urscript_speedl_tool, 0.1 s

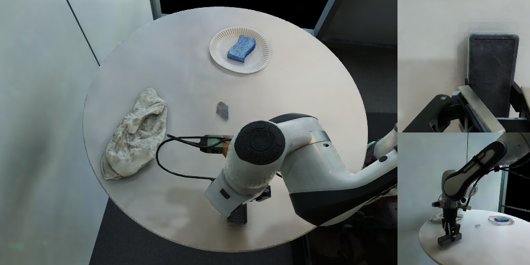R 97 684 155, 3 100 -1, 100 -3 -7, 47. Camera 717, 0 89 45, 100 0 0

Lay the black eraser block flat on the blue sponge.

speedl(in_tool([0.241, -0.002, -0.056, 0.03, 0.01, 0.25]), a=5)
rq_move(236)
